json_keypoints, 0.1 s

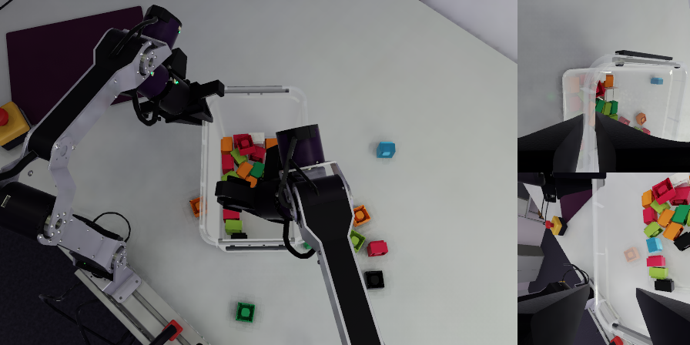R 219 165 205, -23 59 -78, 51 -60 -61, 48. L 308 321 164, 31 -35 -88, 59 -66 47, 10. Camera 61 -23 970, 27 24 -93, 66 -75 0
{"right": {"points": [246.5, 94.8, 298.0, 201.7, 186.0, 225.5, 236.8, 144.7, 184.0]}, "left": {"points": [270.6, 362.7, 270.6, 316.4, 311.0, 171.3, 298.8, 330.5, 157.5]}}

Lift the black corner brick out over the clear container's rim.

{"right": {"points": [247.2, 99.5, 290.6, 197.0, 191.0, 218.6, 241.2, 140.6, 170.8]}, "left": {"points": [270.7, 362.7, 270.6, 313.6, 314.3, 169.1, 301.7, 327.4, 159.8]}}
